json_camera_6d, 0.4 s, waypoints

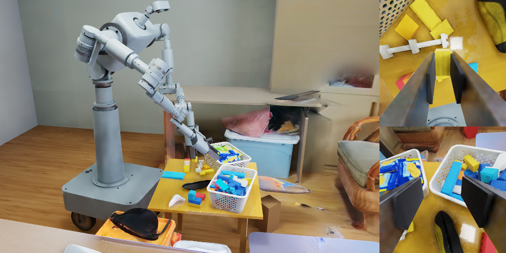R 144 154 1856, 72 58 39, 11 45 -88, 52. L 26 180 2055, 9 97 23, -32 25 -91, 18. Camera 983, 0 -94 -34
{"right": {"position": [0.144, 0.154, 1.856], "rotation": [0.684, -0.680, -0.263, 0.112, 0.454, -0.884], "gripper": 0.052}, "left": {"position": [0.026, 0.180, 2.055], "rotation": [0.943, -0.011, -0.334, -0.320, 0.253, -0.913], "gripper": 0.018}}

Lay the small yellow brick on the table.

{"right": {"position": [0.161, 0.172, 1.876], "rotation": [0.776, -0.490, -0.397, -0.230, 0.367, -0.901], "gripper": 0.052}, "left": {"position": [0.011, 0.251, 2.042], "rotation": [0.948, -0.019, -0.318, -0.296, 0.318, -0.901], "gripper": 0.012}}
